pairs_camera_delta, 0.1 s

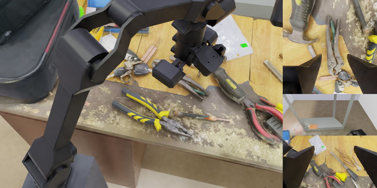R 329 -153 572, 18 -35 92, 97 20 -12, 86. L 103 -61 786, 0 48 88, -65 67 -37, 56. Camera 717, 0 -48 -88

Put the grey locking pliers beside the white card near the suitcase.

R: position x=+0 y=+0 z=+0 | L: position x=+1 y=+2 z=+4 rotation rx=+0.0 ry=-0.1 rz=-0.3 grip=-6
